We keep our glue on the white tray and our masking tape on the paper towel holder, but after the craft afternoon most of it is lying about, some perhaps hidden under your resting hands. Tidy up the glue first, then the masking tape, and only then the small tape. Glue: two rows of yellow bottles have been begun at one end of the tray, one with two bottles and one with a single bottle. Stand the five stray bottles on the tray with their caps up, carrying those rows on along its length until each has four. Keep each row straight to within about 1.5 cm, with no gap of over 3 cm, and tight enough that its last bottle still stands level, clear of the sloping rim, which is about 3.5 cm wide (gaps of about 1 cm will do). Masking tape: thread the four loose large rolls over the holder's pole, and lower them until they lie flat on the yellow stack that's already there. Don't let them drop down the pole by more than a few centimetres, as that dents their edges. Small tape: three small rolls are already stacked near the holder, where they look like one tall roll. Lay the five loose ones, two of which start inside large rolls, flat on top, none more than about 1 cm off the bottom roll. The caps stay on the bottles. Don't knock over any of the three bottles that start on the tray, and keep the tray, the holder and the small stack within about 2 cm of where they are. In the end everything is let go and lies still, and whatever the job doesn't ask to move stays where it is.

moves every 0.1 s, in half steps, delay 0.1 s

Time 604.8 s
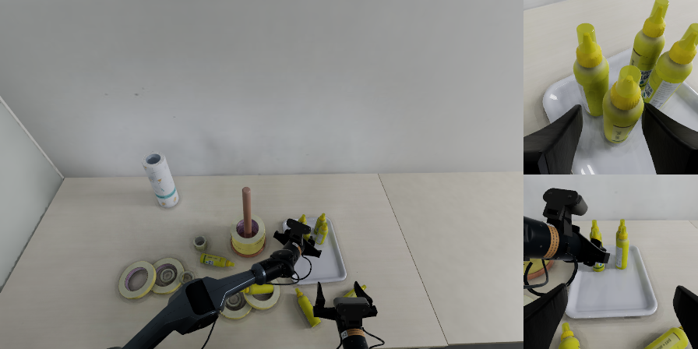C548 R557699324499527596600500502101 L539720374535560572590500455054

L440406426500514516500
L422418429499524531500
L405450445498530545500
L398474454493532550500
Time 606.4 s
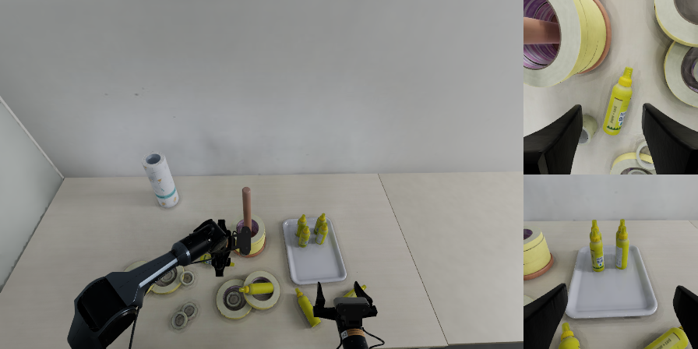C548 R557699324499527596600500502101 L471712352500597525494525403054

L477574513476532523500
L492566507481518515500
L500538500488508507500
L503516496494502501500
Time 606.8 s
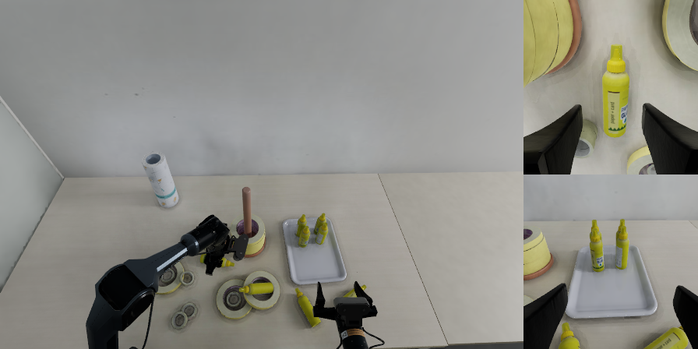C548 R557699324499527596600500502101 L468724354493599515478513403054

L503502496
L503498496
L503498496
L503498496
L503498496
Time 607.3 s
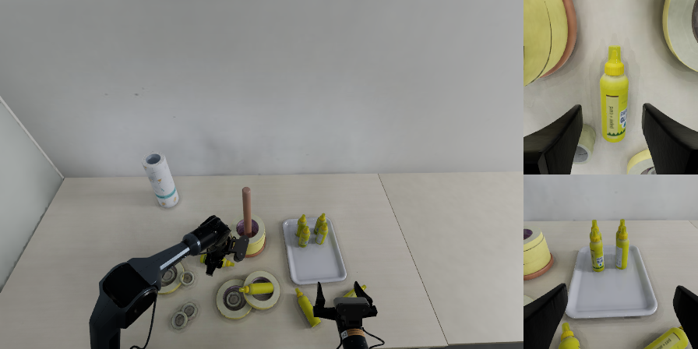C548 R557699324499527596600500502101 L468724354493599514478513403054

hold
hold
hold
hold
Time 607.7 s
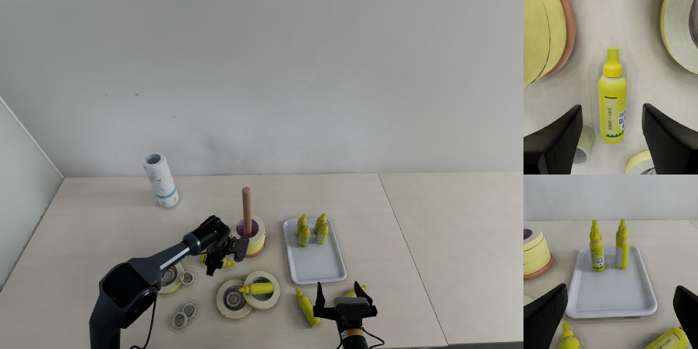C548 R557699324499527596600500502101 L468724354493599514478512403054

hold
hold
L501522502489500492500
L499544503480502484500
L499562503478502485500
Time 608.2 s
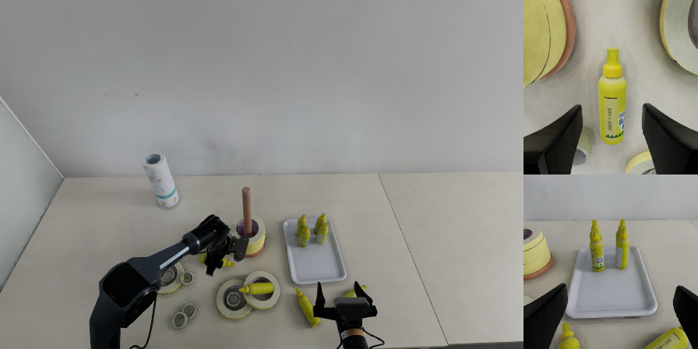C548 R557699324499527596600500502101 L468726354497600509479508403054

L502570503481502490500
L506560503491500496500
L507548505498500501500
L506528506
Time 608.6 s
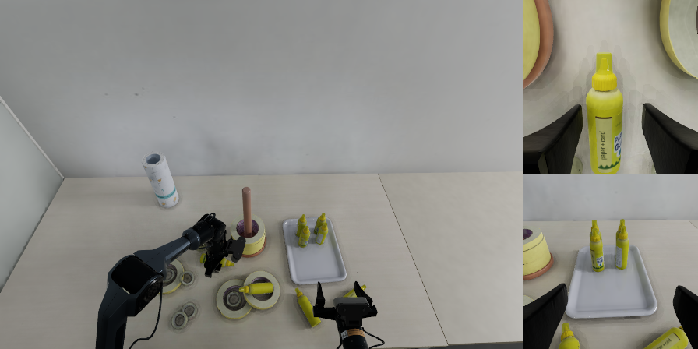C548 R557699324499527596600500502101 L468735353499600500479499402054

L505516504
L502510503
L502510503
L502510503503500501460
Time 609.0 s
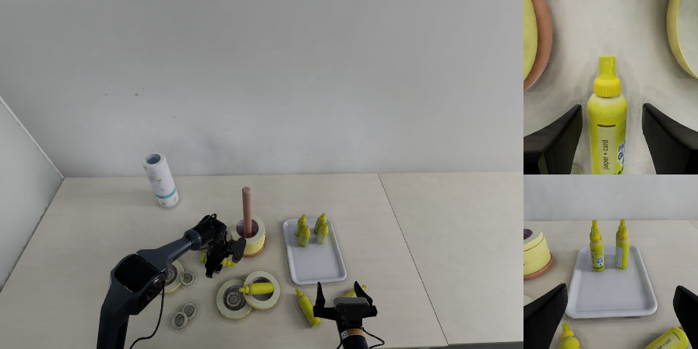C548 R557699324499527596600500502101 L468736354499600500479499402054

L502510503503500501460
L501508502501500502460
L500508500501500502469
L500506500501500502469
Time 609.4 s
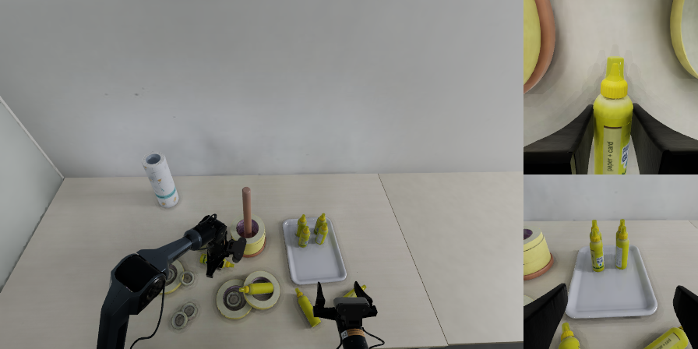C548 R557699324499527596600500502101 L468736354500600500479500402032

L500506500500500500469
L500506500
L500506500
L500506500
L500506500
L500504500
L500504500
L500504500
L500504500
L500504500
L499504498
L497480499
L497456499
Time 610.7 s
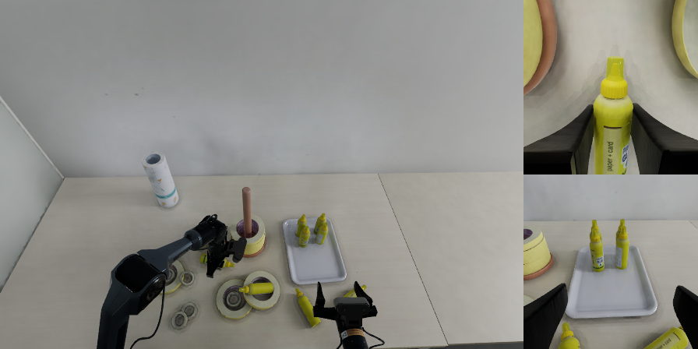C548 R557699324499527596600500502101 L468736354500600501479501402032

L510424476505496493490
L524392457513492482490
L573388441521480461490
L621402437530472442490
L647426455531468432490
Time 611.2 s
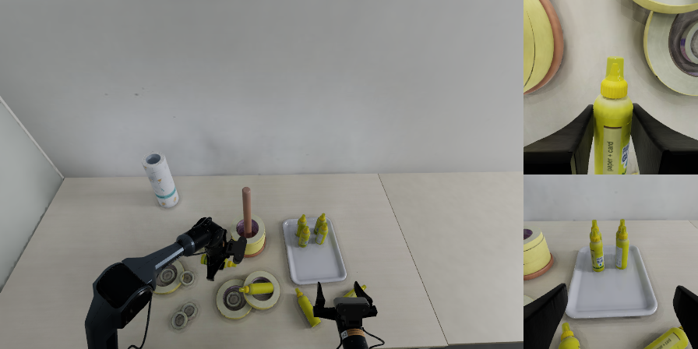C548 R557699324499527596600500502101 L476724347513598512487513402032

L649438472529466429490
L633442497525466429490
L621440512523466430490
L609436524519464432490
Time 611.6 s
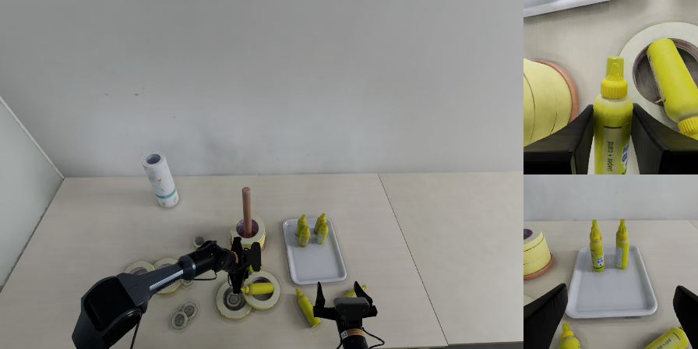C548 R557699324499527596600500502101 L498720345542585531512528405032

L601436526519464432490
L594442530518460435490
L588446531519458436490
L590444534520454434490
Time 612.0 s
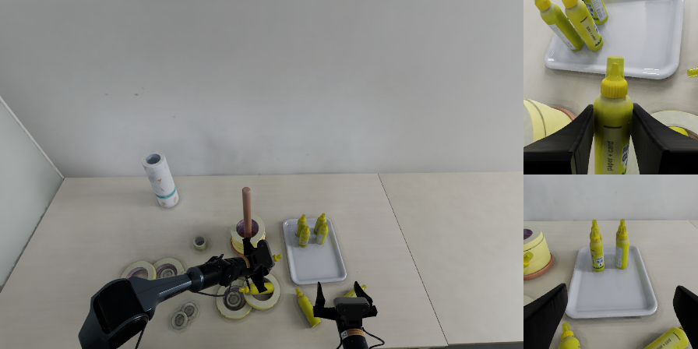C548 R557699324499527596600500502101 L514715349559563550540530414032

L592438538523450430490
L593436540526446428490
L594428541527444425490
L584430540528444427490
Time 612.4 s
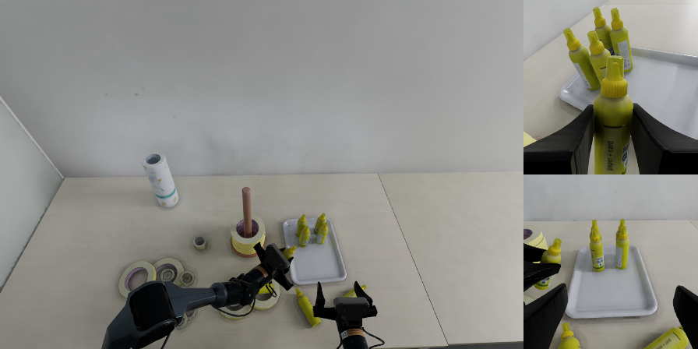C548 R557699324499527596600500502101 L529713355558534574571523433032

L575438536527446430490
L556454531521456443490
L544468526518466454490
L530484525509478467490
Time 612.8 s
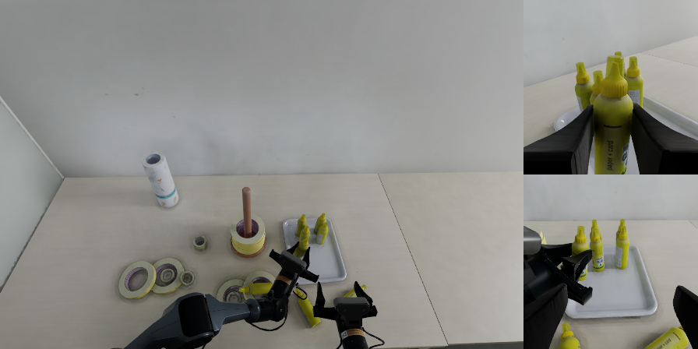C548 R557699324499527596600500502101 L540711360543508590590508456032

L523492524505486476490
L516484516503494485490
L512472509502498487490
L509460504502498487490
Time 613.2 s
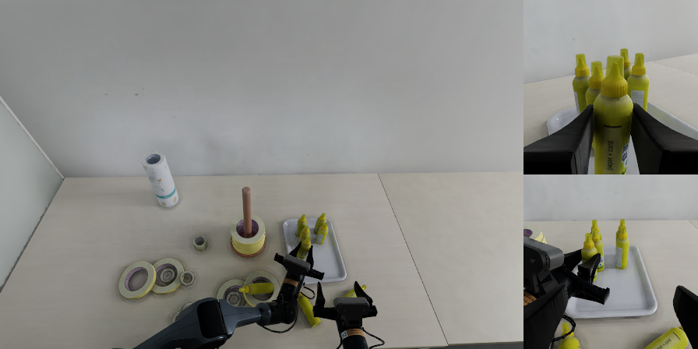C548 R557699324499527596600500502101 L541716362538504592592504462032

L509454504502500487490
L509456504500500488490
L508458502501500490490
L508464502500500491490
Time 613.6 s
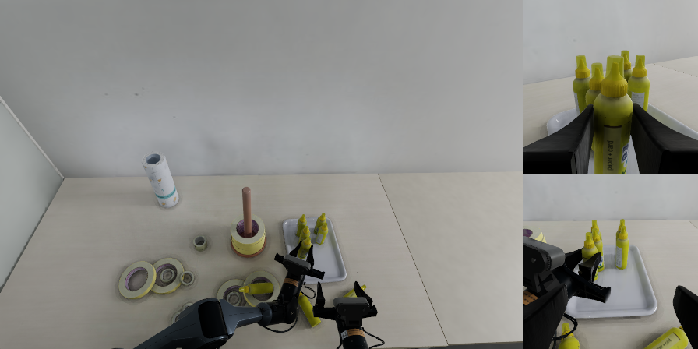C548 R557699324499527596600500502101 L542715363537503593593503463032

L505472502501502493490
L504482500
L502492499
L502500499
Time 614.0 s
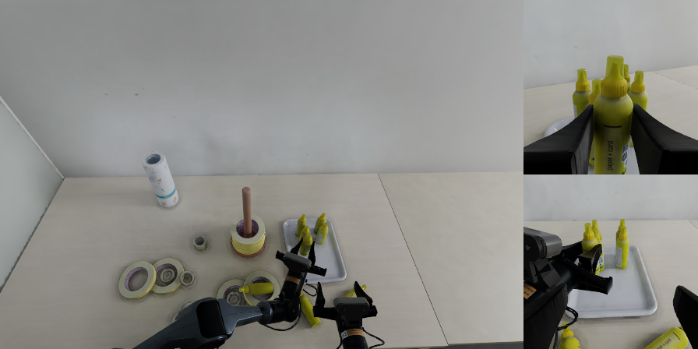C548 R557699324499527596600500502101 L542711363537501593593499463032

L502504499
L502504499
L502504499
L502504499
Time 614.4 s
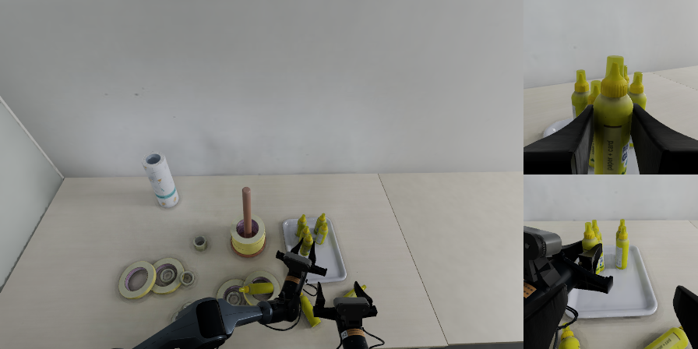C548 R557699324499527596600500502101 L543710363538501593593499462032

hold
hold
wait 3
L502520508497500499490
L504536516498500497490
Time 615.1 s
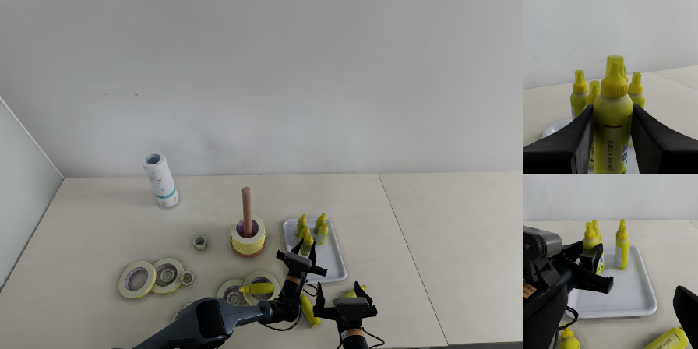C548 R557699324499527596600500502101 L543711363538501592592499462032

L507544517
L504546516
L501532513
L501520511
